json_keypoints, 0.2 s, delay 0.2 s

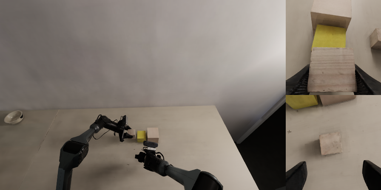R 272 -97 95, 42 -1 -91, -17 -98 -7, 76. L 436 27 94, 0 -75 -66, -99 -9 10, 50. Camera -42 -63 950, 70 0 -71, -1 -100 -1
{"right": {"points": [221.4, -95.3, 203.6, 280.3, -49.2, 98.1, 264.0, -143.9, 91.6]}, "left": {"points": [435.3, 116.8, 173.4, 400.8, 23.9, 97.2, 470.3, 30.1, 90.4]}}

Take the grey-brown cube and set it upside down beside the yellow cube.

{"right": {"points": [219.3, -90.6, 195.3, 280.6, -45.8, 91.0, 273.8, -140.5, 89.6]}, "left": {"points": [440.9, 109.3, 161.1, 427.8, 22.2, 78.3, 456.8, 23.3, 77.7]}}
